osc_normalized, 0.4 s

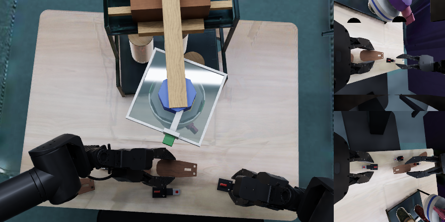R 201 -131 76, 7 40 -91, 99 -17 0, 35. L 238 51 86, 4 -69 -73, -100 0 -5, 45. Camera 167 53 1206, 20 1 -98, 6 -100 0

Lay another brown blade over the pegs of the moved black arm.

[0.000, 0.000, 0.000, 0.000, 0.000, 0.000, 0.33, -0.065, -0.263, -0.086, -0.017, 0.036, -0.125, 0.42]
